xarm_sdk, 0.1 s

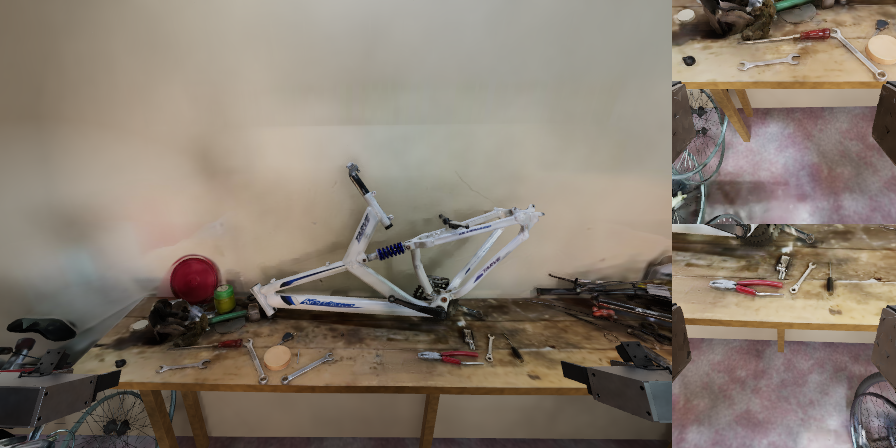R 441 -439 308, 80 0 -59, 1 -100 1, 78. L 443 436 298, 78 0 -63, -2 -100 -2, 78. Base. Head 0 21. Camera 69 -1 728, 93 0 -36, 0 -100 -1
right.set_servo_cartesian([441.2, -439.1, 308.3, 179.5, -53.5, 0.8])
right.set_gripper_position(850)
left.set_servo_cartesian([443.1, 435.8, 297.8, -178.1, -51.1, -2.6])
left.set_gripper_position(850)
base.move(0.0, 0.0, 0.0)
head.move(0.0, 20.8)

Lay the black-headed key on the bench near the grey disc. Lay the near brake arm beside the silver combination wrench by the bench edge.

right.set_servo_cartesian([441.3, -439.0, 308.3, 179.6, -53.6, 0.8])
left.set_servo_cartesian([443.2, 435.8, 297.7, -178.2, -51.2, -2.6])
left.set_gripper_position(840)
base.move(9.1, -2.0, -0.1)
